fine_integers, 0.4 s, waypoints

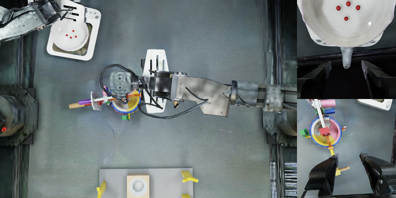R 102 13 158, 22 33 -92, 97 -2 23, 47. L 320 242 107, 49 -9 -87, 18 98 0, 51. Camera 0 7 849, 7 0 -100, 0 -100 0
10185,1314,15789,-20984,-21464,-6163,4725,31953,24199,10675,2301,26128,-648,5076

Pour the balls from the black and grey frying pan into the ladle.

19313,1808,13636,-17859,-16616,-11843,4820,31918,24193,10627,2351,26135,-624,5042
